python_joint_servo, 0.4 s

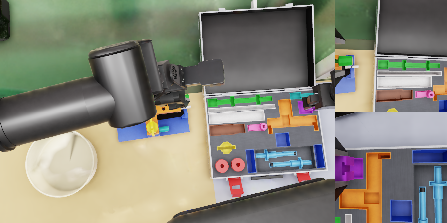R joints -85 -79 128 -113 49 -28 45, 250 -361 100, 0 -1 -100, 15 99 -1, 34. L joints -67 29 -90 -117 40 67 -23, 342 -20 171, 2 -34 -94, -99 11 -6, 37. Camera 190 50 904, 15 -3 -99, -22 -98 0
right.servo_j([-1.491, -1.372, 2.234, -1.975, 0.851, -0.495, 0.782])
right.gripper.move(0.034)
left.servo_j([-1.177, 0.512, -1.576, -2.037, 0.695, 1.169, -0.404])
left.gripper.move(0.037)

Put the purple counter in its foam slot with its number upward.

right.servo_j([-1.419, -1.373, 2.157, -1.966, 0.853, -0.507, 0.793])
right.gripper.move(0.000)
left.servo_j([-1.198, 0.386, -1.574, -1.928, 0.743, 1.309, -0.443])
left.gripper.move(0.035)
